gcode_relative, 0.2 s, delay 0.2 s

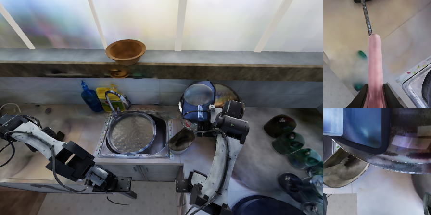R 196 -273 314, 47 2 -88, 0 -100 -2, 98. L 144 513 243, 18 21 -96, 80 -60 2, 14. Camera -122 -49 887, 62 1 -79, 2 -100 0

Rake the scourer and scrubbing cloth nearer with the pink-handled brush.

T2 G91 G1 X0.1 Y0.5 Z-0.3 A0.0 B-0.3 C0.0 S0.0
